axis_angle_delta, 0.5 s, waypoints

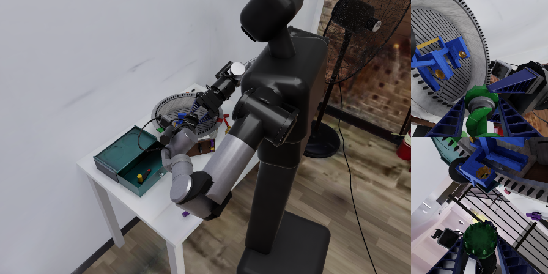R 328 -5 192, 35 86 -36, -74 1 -67, 44. L 329 1 190, 34 -87 -36, -22 -45 87, 44. Camera -151 858 1044, 31 -65 -70, -90 -44 1

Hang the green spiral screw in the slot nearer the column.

right position: 0.0 -0.1 -0.1; rotation: -0.24 0.79 -0.56 0.2; gripper: 0.0
left position: 0.0 0.0 0.0; rotation: 0.86 -0.37 -0.36 0.1; gripper: 5.7
